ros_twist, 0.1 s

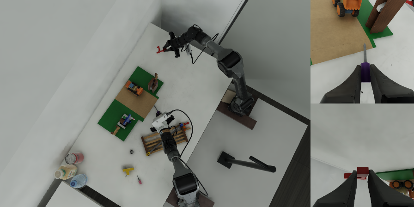R 514 -372 70, 51 41 -75, -71 69 -10, 15. L 358 -30 51, 59 -57 -58, -47 -82 33, 12. Camera 291 131 1440, 8 -14 -99, -86 -50 0

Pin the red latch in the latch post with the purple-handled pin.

right_twist: {linear: {x: -0.002, y: 0.085, z: 0.068}, angular: {x: -0.43, y: -0.19, z: 0.58}}
right_gripper: {position: 0.000}
left_twist: {linear: {x: 0.010, y: -0.080, z: 0.042}, angular: {x: -0.66, y: 0.17, z: 0.21}}
left_gripper: {position: 0.000}
